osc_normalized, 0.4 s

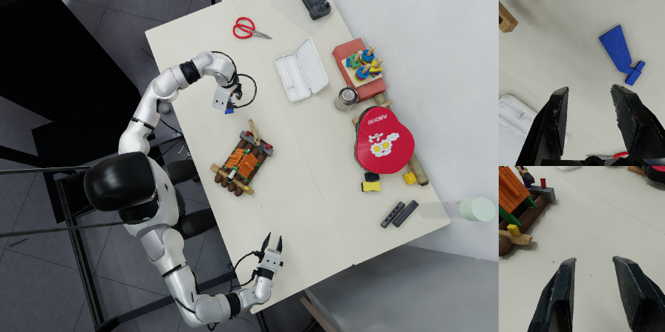R 293 -248 120, 59 72 -37, 78 -63 0, 30. L 347 251 131, 9 -6 -99, -70 70 -10, 37. Camera 240 -160 1040, 7 17 -98, 93 -37 0

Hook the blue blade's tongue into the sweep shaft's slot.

[0.000, 0.000, 0.000, 0.000, 0.000, 0.000, 0.24, -0.029, 0.236, -0.119, 0.161, -0.088, -0.203, 0.09]
